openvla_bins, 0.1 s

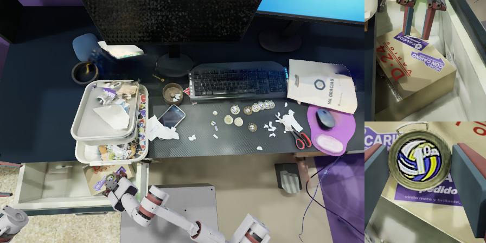R -289 235 705, -59 -6 81, 55 -76 35, 39. L -517 184 541, 90 22 37, -13 96 -25, 78. Camera 704, 3 -25 -97

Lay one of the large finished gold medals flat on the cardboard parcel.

128 128 129 128 128 128 122 128 128 128 128 128 128 253
